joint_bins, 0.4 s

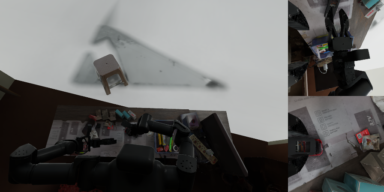R joints -49 -16 80 -99 -70 66 -23, 296 104 71, 9 37 -92, 93 -37 -6, 37. L joints -11 105 -67 -130 104 6 -37, 189 194 251, 18 -90 -41, -22 -44 87, 68. Camera 72 -33 1373, 40 2 -92, 4 -100 0

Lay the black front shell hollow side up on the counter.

128 135 133 136 133 130 122 90 128 128 128 128 128 128 128 164
